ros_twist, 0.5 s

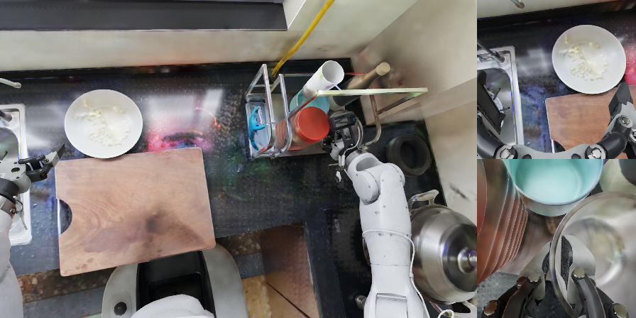R 437 -535 89, 72 3 -70, 16 -98 12, 9. L 457 237 221, 82 -13 -56, -15 -99 1, 121. Camera 279 -41 847, 14 -24 -96, -16 -96 22

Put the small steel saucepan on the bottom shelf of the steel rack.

right_twist: {linear: {x: 0.009, y: -0.005, z: -0.012}, angular: {x: 0.00, y: 0.00, z: 0.00}}
right_gripper: {position: 0.000}
left_twist: {linear: {x: 0.000, y: 0.000, z: 0.000}, angular: {x: 0.00, y: 0.00, z: 0.00}}
left_gripper: {position: 0.121}
